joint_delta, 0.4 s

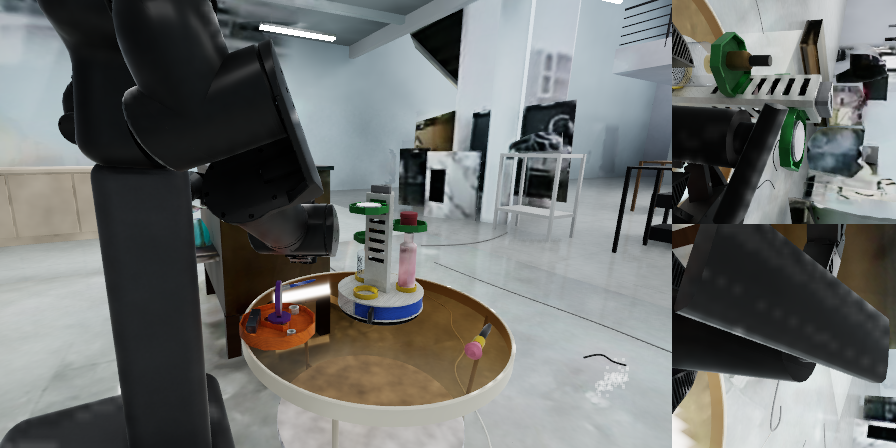R joints -9 -35 62 -93 -19 -6 9, 305 61 154, 40 85 -35, 90 -43 -3, 48. L joints 37 24 -9 -107 6 -17 -27, 289 92 222, 68 -71 -20, -72 -69 1, 72. Camera -2 -698 377, 44 87 -21, 89 -45 1

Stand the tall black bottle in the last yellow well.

R579454479522500386438485 L442444461628450455532500
